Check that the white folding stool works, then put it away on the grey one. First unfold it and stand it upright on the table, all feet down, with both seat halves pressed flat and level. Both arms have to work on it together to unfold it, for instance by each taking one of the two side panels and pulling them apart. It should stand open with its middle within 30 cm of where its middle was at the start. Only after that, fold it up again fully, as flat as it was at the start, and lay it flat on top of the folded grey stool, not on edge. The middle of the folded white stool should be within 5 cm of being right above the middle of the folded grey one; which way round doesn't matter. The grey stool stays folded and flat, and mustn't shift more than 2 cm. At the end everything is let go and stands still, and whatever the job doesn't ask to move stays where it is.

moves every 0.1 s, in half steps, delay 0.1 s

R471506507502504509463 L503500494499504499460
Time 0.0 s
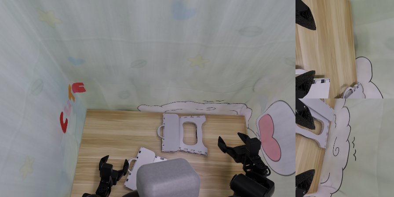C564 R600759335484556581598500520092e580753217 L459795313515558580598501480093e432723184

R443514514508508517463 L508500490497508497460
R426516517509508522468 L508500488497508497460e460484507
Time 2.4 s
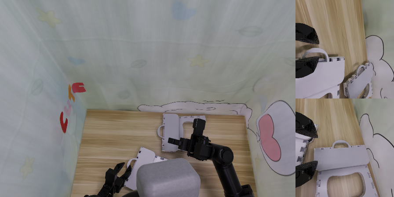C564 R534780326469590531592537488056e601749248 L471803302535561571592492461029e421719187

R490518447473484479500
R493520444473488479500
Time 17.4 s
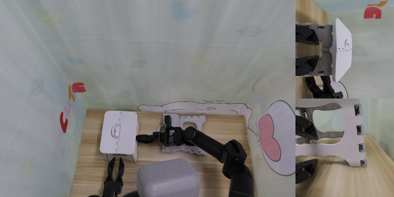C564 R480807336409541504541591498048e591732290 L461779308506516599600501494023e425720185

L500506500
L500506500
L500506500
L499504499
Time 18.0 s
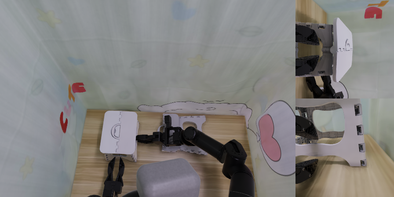C564 R480807336409541504541591498048e591732290 L461780308506516599600501494023e425720185

hold
R491504502 L499496514503498500500
R481510503 L499490525506498497500
R484506504 L500490524
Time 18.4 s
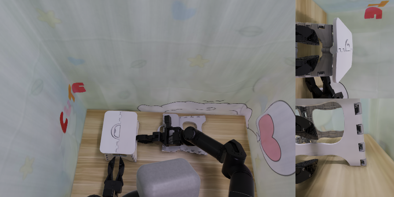C564 R480808337409541503541591498048e590732290 L460780309505515599600501495023e425721185

R494502503 L501496516
R500500503501502501460 L502500511
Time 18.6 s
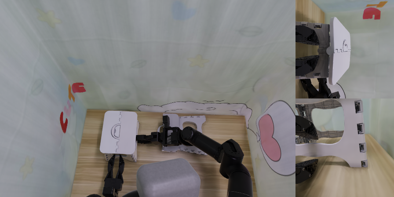C564 R478808337409541503541591498048e588733290 L460779311505514599600500495023e425722186

R500498503501502501460 L502498511
R500498503500500500460 L502496517
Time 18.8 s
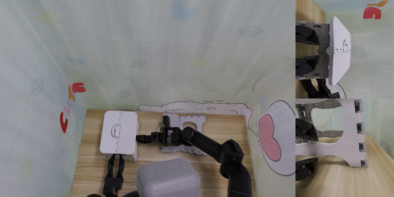C564 R478809337409541504541591498036e588733290 L460779312505514599600500495023e425723187

R500498503500500500468 L502496523
R500498503500500500468 L503496527
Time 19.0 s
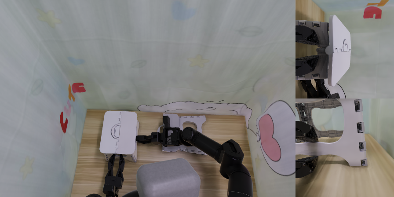C564 R478809336409541504541591498033e588733290 L461779314505514599600500495023e425724187

R499498501500502500468 L504496529
L510496529
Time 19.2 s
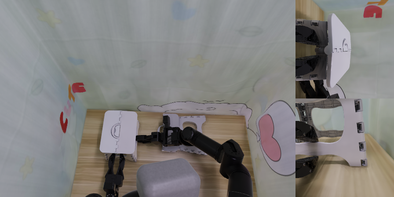C564 R478809337409541504541591498033e588733290 L461780316505514599600500495023e425725188

R496498496 L513494529
R496498493 L509494519
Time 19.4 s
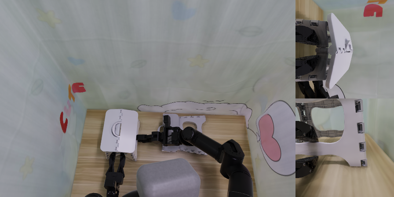C564 R479809338409541505541591498033e589733290 L462780319505514599600500495023e426727190

R496498493 L504494507e494506508
R496500496 L500496473500500500506e489482491
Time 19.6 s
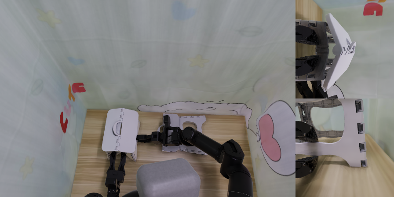C564 R479809337409541505541591498033e589733290 L462779320505514599600500495023e426728190

L498494442499500501506
L499500433496500501505
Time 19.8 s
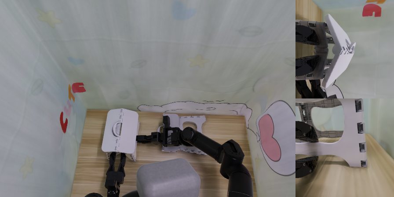C564 R478809337409541504541591498033e588733290 L462778317504514599600500496025e425726189

R503498506 L500476446494500500500
R501498504 L499450457494502500500
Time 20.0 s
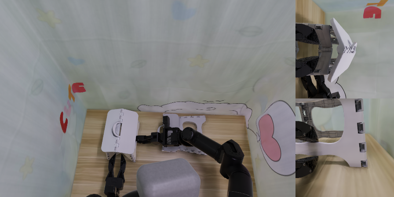C564 R478809336409541504541591498033e588733290 L462778311504516599600500496027e424721186

R501500504 L499448469
R501500504 L498444486496500501500
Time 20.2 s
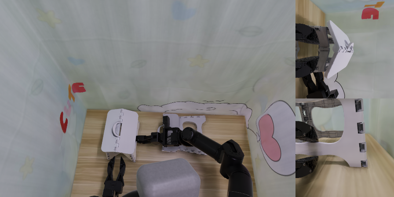C564 R478809336409541504541591498033e588733290 L462773307505517598600500495028e423715183

R503500503 L497432500494500500500
L500428506496502498500
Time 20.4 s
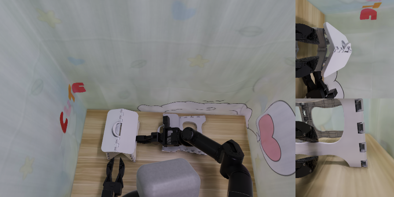C564 R478809336409541504541591498033e588733290 L462768306504519598600500495028e421710182

L496438522496502501500
L494440538494500503500
